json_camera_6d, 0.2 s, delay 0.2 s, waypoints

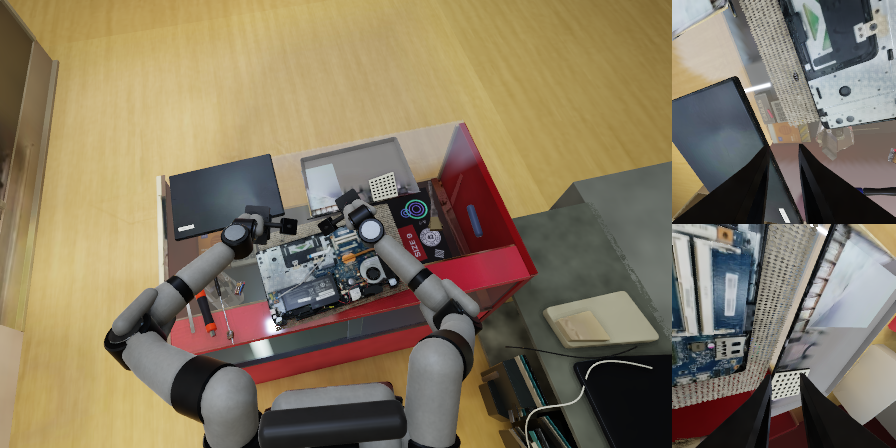R 50 -43 1236, 0 -2 100, -55 -84 -2, 23. L -207 15 1171, 5 15 99, -7 99 -15, 23. Camera 1162, -2 -47 -88
{"right": {"position": [0.050, -0.043, 1.236], "rotation": [-0.836, 0.548, 0.013, -0.548, -0.836, -0.019], "gripper": 0.023}, "left": {"position": [-0.207, 0.015, 1.171], "rotation": [0.997, 0.060, -0.057, -0.068, 0.987, -0.147], "gripper": 0.023}}

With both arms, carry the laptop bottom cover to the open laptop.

{"right": {"position": [0.105, -0.068, 1.249], "rotation": [-0.918, 0.394, 0.043, -0.395, -0.919, 0.002], "gripper": 0.024}, "left": {"position": [-0.155, -0.002, 1.198], "rotation": [0.997, -0.049, -0.066, 0.042, 0.994, -0.106], "gripper": 0.024}}
